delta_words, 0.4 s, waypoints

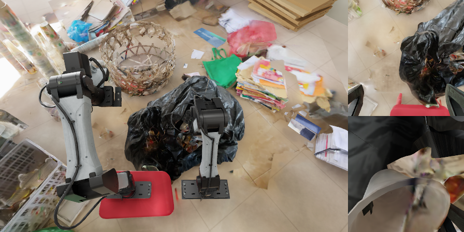R 108 923 529, -3 72 69, 87 36 -33, 77. L -255 531 383, -2 88 48, 100 1 3, 98. Camera 1089, 0 86 51, 100 0 0

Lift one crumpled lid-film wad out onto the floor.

R right 6 up 155 near 78 tipaway 2 cw 21 tipright 7 close 5 L right 0
